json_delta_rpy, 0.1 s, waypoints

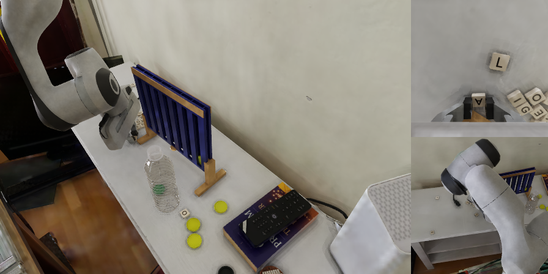R 448 12 14, 15 -21 -97, 79 61 0, 17. Camera 193 -576 566, 50 52 -69, 69 -72 -4

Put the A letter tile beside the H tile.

{"arm": {"position": {"x": -0.2, "y": 0.3, "z": 25.4}, "rotation": {"roll": 0.0, "pitch": 0.0, "yaw": -0.3}, "grip": 0.16}}
